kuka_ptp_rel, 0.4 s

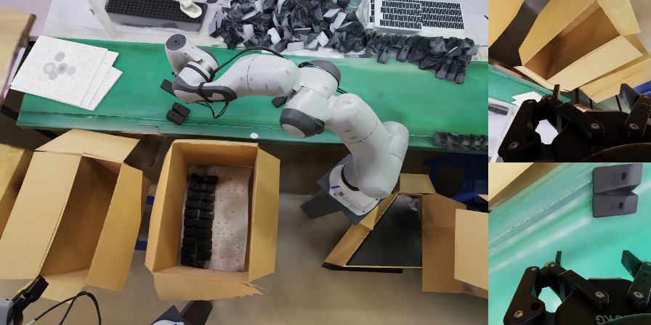R joints 27 46 -7 -77 6 122 92, 685 -208 93, -1 -1 -100, 95 30 -1, 88. L joints 1 -63 8 -160 4 126 8, 353 525 406, 50 -2 -87, 2 100 -1, 88. Camera 91 12 1198, 20 -17 -97, -64 -77 0

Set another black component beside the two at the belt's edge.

R: PTP_REL {A1 -4.33, A2 -12.15, A3 -2.60, A4 -22.05, A5 1.13, A6 9.62, A7 -3.91}
